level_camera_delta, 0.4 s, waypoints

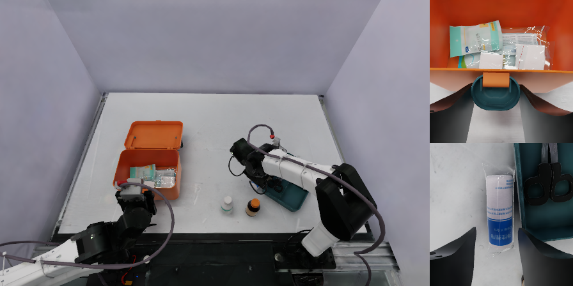R 184 792 371, 38 85 37, 71 -1 -70, 44. L -228 733 278, -1 33 94, 100 -2 2, 49. Camera 839, 1 83 56, 100 -2 0

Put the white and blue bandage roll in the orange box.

R488521510500498500499 L498501499499501503456
